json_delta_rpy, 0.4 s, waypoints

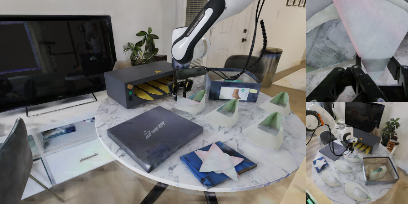R 673 9 64, -2 -4 -100, 37 93 -4, 48. Camera 144 627 445, 69 -56 -45, -64 -77 -2

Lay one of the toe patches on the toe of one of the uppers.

{"arm": {"position": {"x": 3.9, "y": 6.0, "z": -3.7}, "rotation": {"roll": 2.3, "pitch": -0.7, "yaw": 1.0}, "grip": 0.31}}
